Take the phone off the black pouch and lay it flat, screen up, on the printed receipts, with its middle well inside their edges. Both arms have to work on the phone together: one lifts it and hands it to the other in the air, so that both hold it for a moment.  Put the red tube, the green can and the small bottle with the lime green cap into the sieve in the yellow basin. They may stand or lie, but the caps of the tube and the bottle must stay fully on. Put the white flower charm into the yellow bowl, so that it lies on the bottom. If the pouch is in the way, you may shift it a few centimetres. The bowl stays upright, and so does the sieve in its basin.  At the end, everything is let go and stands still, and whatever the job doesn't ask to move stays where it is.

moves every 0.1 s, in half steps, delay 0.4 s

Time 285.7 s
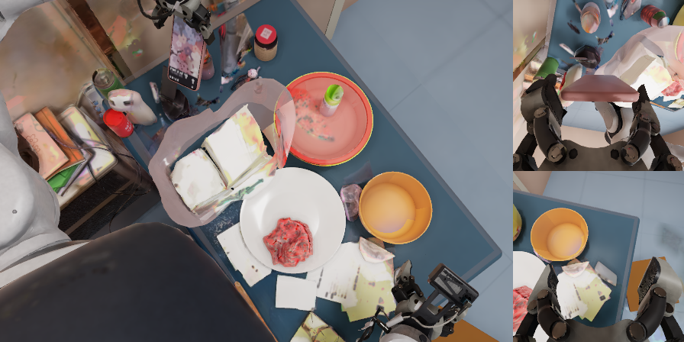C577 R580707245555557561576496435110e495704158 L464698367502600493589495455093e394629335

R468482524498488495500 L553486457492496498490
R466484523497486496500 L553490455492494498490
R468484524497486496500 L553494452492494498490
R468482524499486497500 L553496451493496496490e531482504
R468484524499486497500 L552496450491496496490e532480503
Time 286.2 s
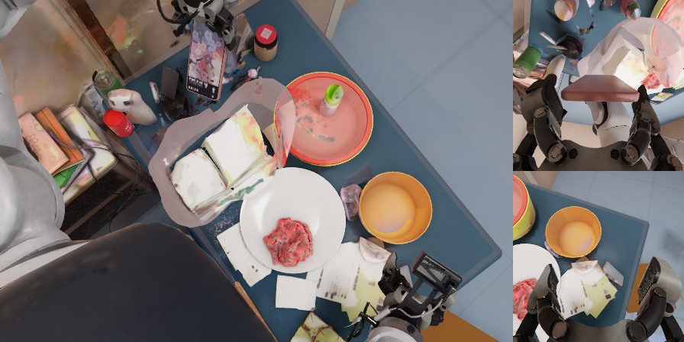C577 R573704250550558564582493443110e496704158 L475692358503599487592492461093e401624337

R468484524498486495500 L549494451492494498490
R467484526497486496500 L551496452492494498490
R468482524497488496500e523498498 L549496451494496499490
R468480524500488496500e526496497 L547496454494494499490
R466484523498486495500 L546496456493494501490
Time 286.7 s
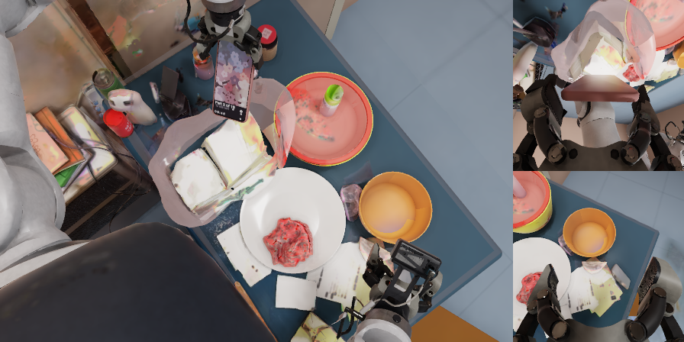C577 R565701255544558569588490453110e498704158 L488691346507598479594487468093e409620338

R466486523497486496500 L547496454493494501490
R467484526497486496500 L549496455494494499490
R467482526497486496500 L548496452494494499490
R465480525499486497500 L548498452492494498490
R465480525499486497500e530494506 L550498453492494498490
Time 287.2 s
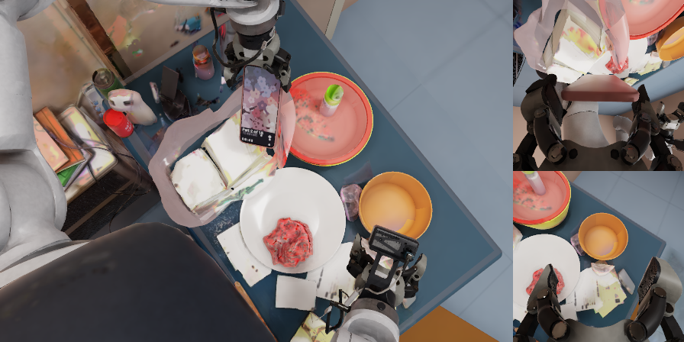C577 R556697261538559572592486463110e502704159 L501690333510595471596483476092e420610337

R465482525499486497500e536492504 L550498453492494498490e546486487
R469484522498486495500 L549500451492496498490
R469484522498488495500 L548500452494494499490
R468484524497486496500 L550500449492494498490
R467482526499486497500e537490516 L551500447490494497490
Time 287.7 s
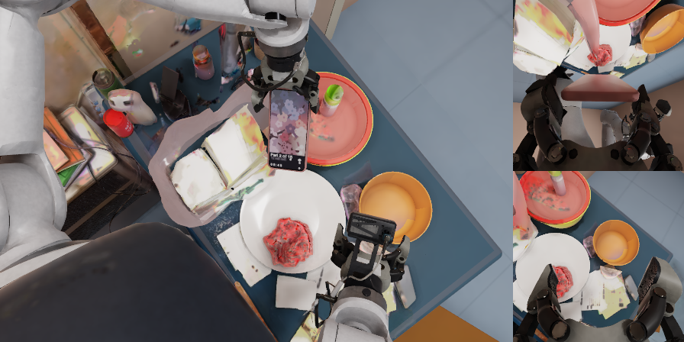C577 R548694267530560575595484475110e507703162 L514690320513593465597480484092e431606335

R480488517499492497500e537490503 L531500469494496499490e534482481
R486494511497494496500 L527502473496498500490e536474478
R482494513499492497500 L529502477498496499490
R479492514498492499500 L529504472496498498490
R487494509e534486499 L519502480
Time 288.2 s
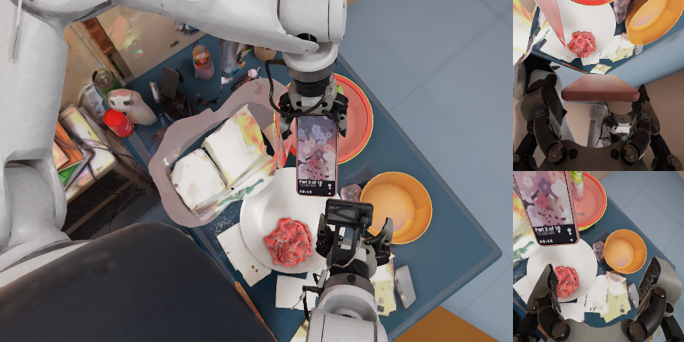C577 R540690272523560577597481486110e513702166 L526690308517590459597478491092e441606332

R488494510501496498500e540484495 L517504484496498498490e524478478
R494496508498494495500 L517506484e529472474
R490498506 L511510492
R492496507498496499500 L511506492498498499490
R492498507e533484496 L512506490
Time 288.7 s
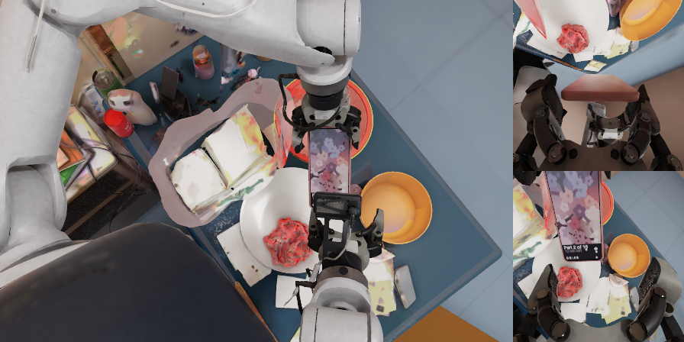C577 R536688275520561577597480491110e518700168 L532691303518588456597477494092e447604328

R492496507e540480491 L510506489e522484478
R496498503499496497500 L513504487e527478473
R496498504 L508504493
L505502498
Re515492496
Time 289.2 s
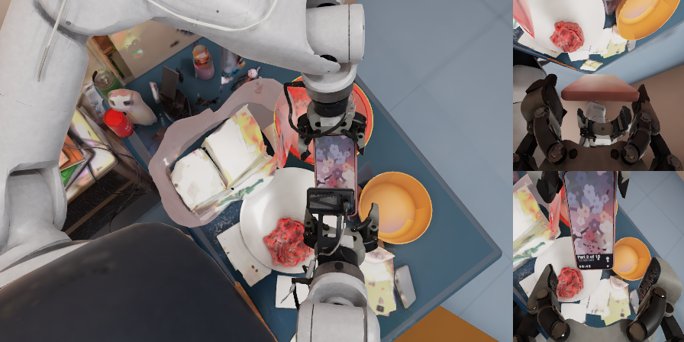C577 R534687277518561577598479494110e523698168 L534693300519587455597477497092e452601325

Re513492495
L502498496
L502498496
hold
hold
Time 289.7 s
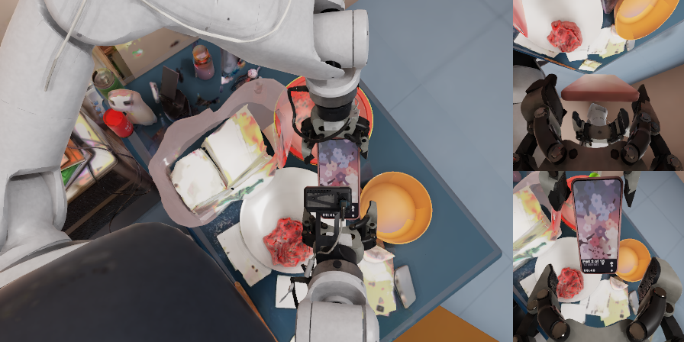C577 R533687277517561577597478495110e527696167 L535694299519588456597477496092e455599322

R502516519501500498500
R504530538504500497500
R504536542
R501532534501500498500e507496508
R502524528e511494505
R504514515
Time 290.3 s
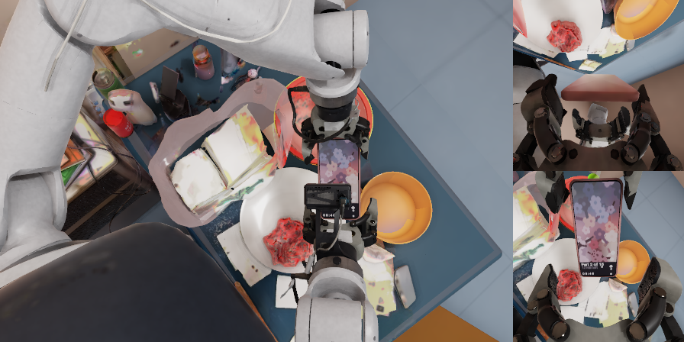C577 R534689280518560578597477495110e528696167 L536694299519588456597477496092e455599322

R505510513
R503508517
R504510515
R503508513
R503508513
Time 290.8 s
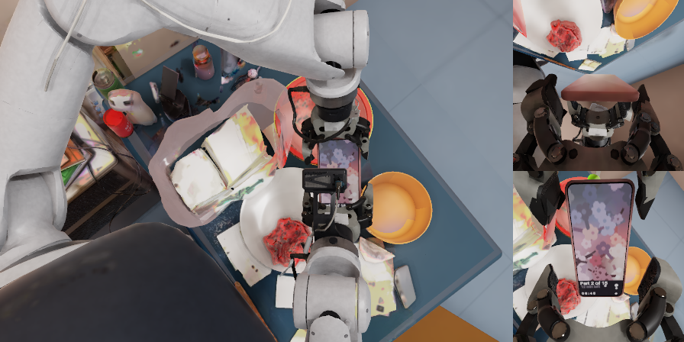C577 R535695287519559578597476495110e528696170 L536694299519587456597477496092e455599322

R502506514
R503506513e510494503
R500504509503500499500e510494498
R501502503
hold
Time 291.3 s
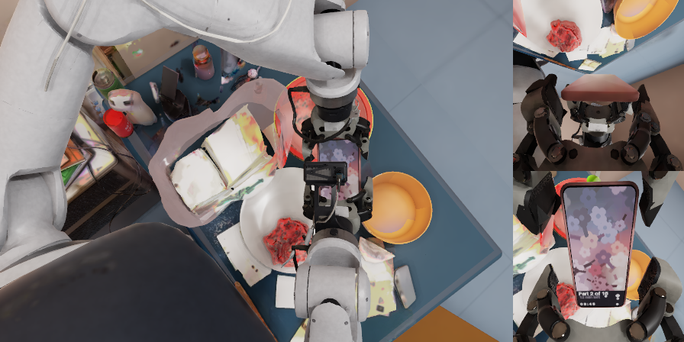C577 R535698290519559578597476495110e528696172 L536694299519587456597477496092e455599322

hold
hold
R503500499500500500460
R502500501500500500460
R500500500500500500460
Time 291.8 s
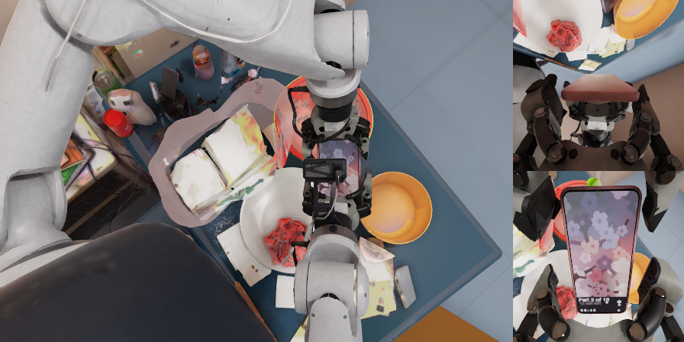C577 R535698292519558579597476495110e529695172 L536694299519587456597477496092e455599322

R497500501500498500460
R497500501500498500460
R497500501500500500460
hold
hold
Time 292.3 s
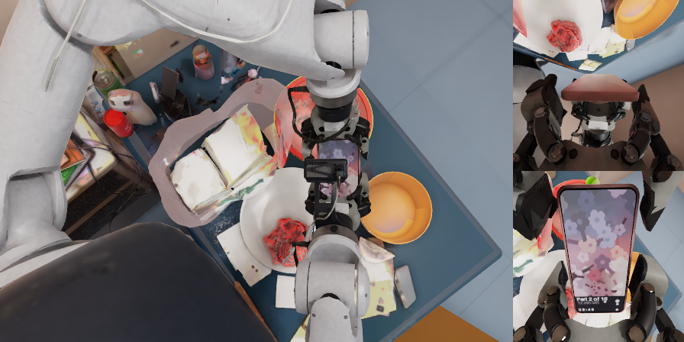C577 R536698292519558579597476494085e529695172 L536694299519588456597477496092e455599322

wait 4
L500500500498498499522
L500500500498498499522
L499500502500500500518
R503498499 L498504504
R503498499 L498502504
R503498499
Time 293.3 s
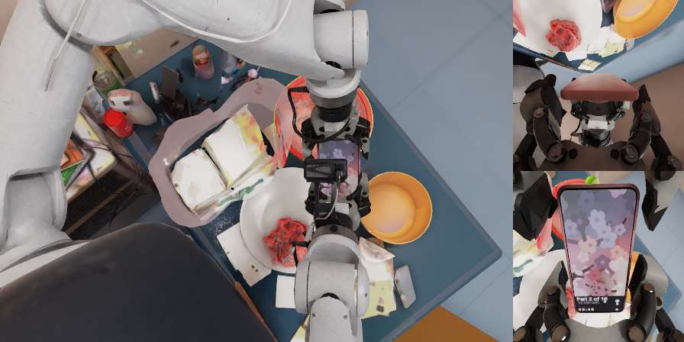C577 R536699292519559579597476494085e529695172 L536694298520587455597476497102e455599322

R503498499
L490480520
L484456537502498501500
L489452541
R504514479499502502490 L481478547508498502500e491470487
R508528457499504502490 L472504557513496504500e495472484
R512540448497514505490 L467520562515494505500
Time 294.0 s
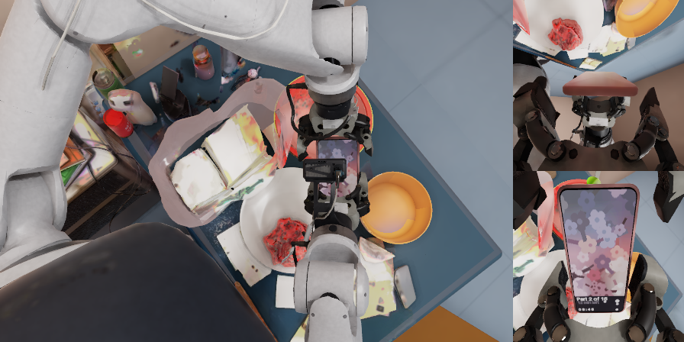C577 R536699292519559579597476495085e529695171 L534691300519587455597477496112e454598322

R515542447496520509490 L465530556515496505500
R513540451494524513490 L465534556515496505500
R515538452494528513490 L468532556513496506500e501492494
R514538453494528513490 L468530556513494506500e504492491
R514538453494530513490 L467530557515494505500
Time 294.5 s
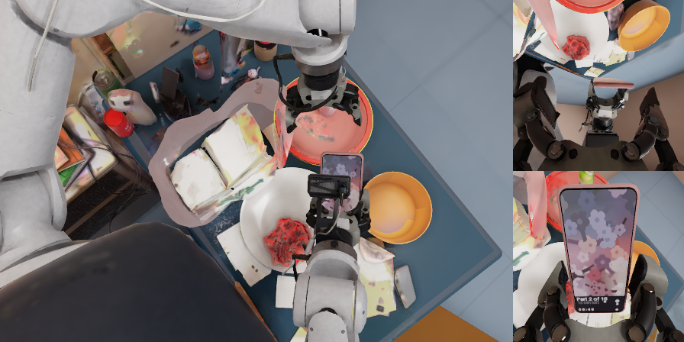C577 R537704284523560577597478488085e527696164 L528690314518591464598480498112e450592321

R515538456494530513490 L468530556515496505500
R512538457495528515490 L466532555514496507500
R514536458495530515490 L466534555513496504500
R515536456496530513490 L467534557513494504500
R512536457496530513490 L464534556514494507500e506506501
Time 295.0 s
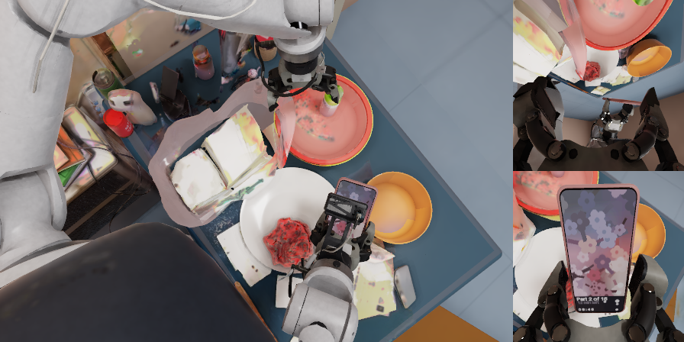C577 R542713272535567566592488464085e521698157 L520698329515596477599485499112e449592321

R514540453493530514490 L466534555515496505500e509506500
R515538456493530514490 L467532557515496505500
R515538456494530513490 L466534555513494506500
R514538458496530513490 L468536556513494506500
R515540456493530514490 L468538556513496504500
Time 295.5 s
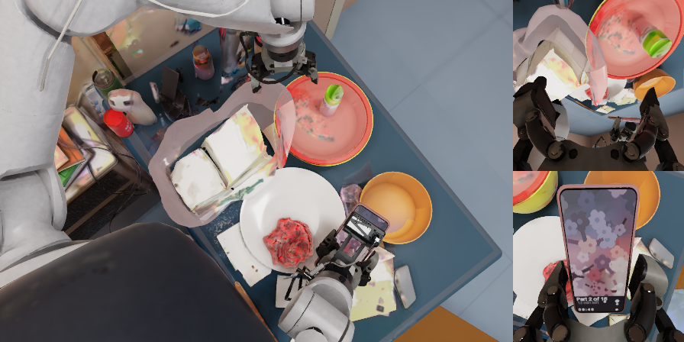C577 R546722261542574552580497440085e515699154 L512706343511599490599489502112e449594322

R516542454493530514490 L467540553513496504500
R515542456494530513490e451514509 L468544551513494506500
R514546458493530514490e437518518 L469546549513496506500
R505550462494530517490 L471548546512496504500
R507554468493528514490 L472554542512496504500
